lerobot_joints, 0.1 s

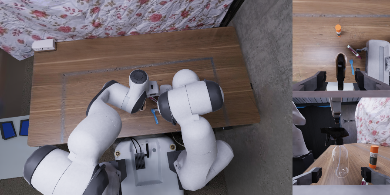R joints 28 34 -32 -146 96 85 -124, 370 -106 87, 9 97 -21, 99 -11 -7, 78. L joints -12 -3 -24 -143 -2 141 12, 376 -20 216, 0 0 -100, -2 -100 0, 56. Camera 75 -7 1195, 29 -4 -96, -15 -99 0
{"right_j1.pos": 28.1, "right_j2.pos": 33.7, "right_j3.pos": -32.4, "right_j4.pos": -145.6, "right_j5.pos": 96.0, "right_j6.pos": 85.5, "right_j7.pos": -124.2, "right_grip.pos": 100, "left_j1.pos": -11.5, "left_j2.pos": -2.9, "left_j3.pos": -23.9, "left_j4.pos": -143.4, "left_j5.pos": -1.8, "left_j6.pos": 140.6, "left_j7.pos": 11.6, "left_grip.pos": 71}

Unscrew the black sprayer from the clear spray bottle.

{"right_j1.pos": 26.7, "right_j2.pos": 36.8, "right_j3.pos": -30.9, "right_j4.pos": -144.2, "right_j5.pos": 96.8, "right_j6.pos": 82.8, "right_j7.pos": -127.9, "right_grip.pos": 100, "left_j1.pos": -11.6, "left_j2.pos": -3.0, "left_j3.pos": -23.9, "left_j4.pos": -143.4, "left_j5.pos": -1.8, "left_j6.pos": 140.6, "left_j7.pos": 11.6, "left_grip.pos": 71}
